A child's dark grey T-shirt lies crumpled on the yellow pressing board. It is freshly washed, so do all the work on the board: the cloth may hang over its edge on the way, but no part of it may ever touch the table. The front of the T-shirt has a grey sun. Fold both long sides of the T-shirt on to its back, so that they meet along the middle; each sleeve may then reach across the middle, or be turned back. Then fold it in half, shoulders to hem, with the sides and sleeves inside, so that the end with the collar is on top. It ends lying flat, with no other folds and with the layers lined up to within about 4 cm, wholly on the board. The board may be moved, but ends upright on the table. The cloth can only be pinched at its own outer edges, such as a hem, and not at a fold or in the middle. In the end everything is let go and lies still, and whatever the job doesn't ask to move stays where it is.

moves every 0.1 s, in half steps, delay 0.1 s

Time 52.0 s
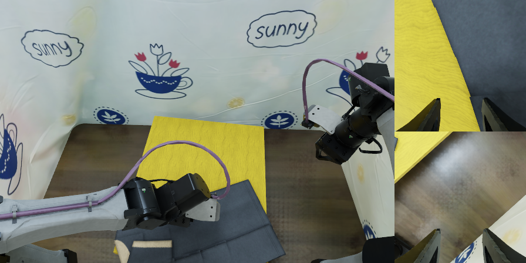C553 R579637337493597522574490567036 L496670321531581549490554416036

hold
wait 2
L498496498
L496494496
R494504500500498500500 L492484492496498502500
R490506500500494502500 L485478487494498504500
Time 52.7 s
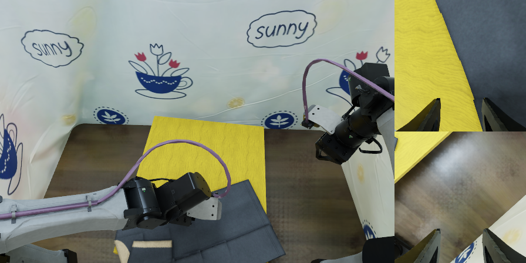C553 R579637337493597522574490567036 L497669321532581550491555417036

R464520498498474504500 L477476485484494505500
R438536495496456508500 L469480486476490503500
R393562489495424510500 L459494486460484504500
R365574487497402512500 L451508488446480505500
R345580488497386514500 L447516489436476501500
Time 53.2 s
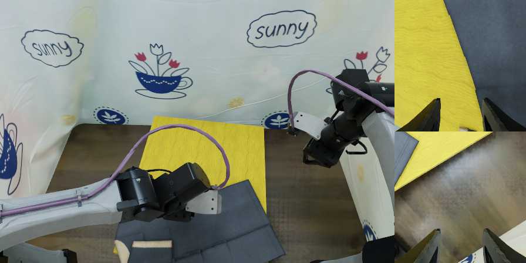C553 R569643336485597516557495582036 L496662321532584544497547412036

R339582492499380516500 L449524483430474499500
R352580495497386514500 L455532476430478499500
R363580493495394512500 L461534472432480499500
R400560493497418510500 L468528470444486499500
R427542492496438508500 L476524469456490498500
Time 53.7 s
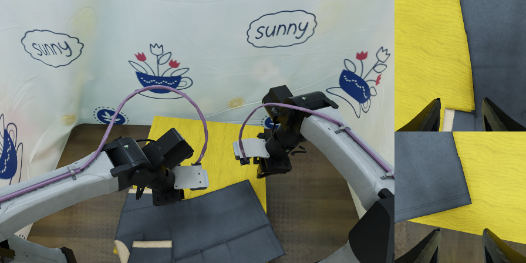C553 R539659336472596496490501599036 L488662323530593520515517403036

R462518492500462506500 L487520471468496500500
R480502493500478506500 L491518476476500501500
R490498493500488504500 L491516482482500503500
R494498492498492502500 L491516486486500505500
R496500490498494502500 L491516488488500505500
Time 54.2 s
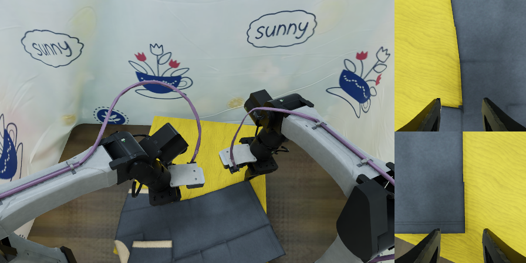C553 R532662336471595491471500596036 L487663320532594511518505402036

R496500490498494500500 L494514490490500504500
R498500490 L496510494492500502500
R498500490 L496506496
R500500492
R502500494
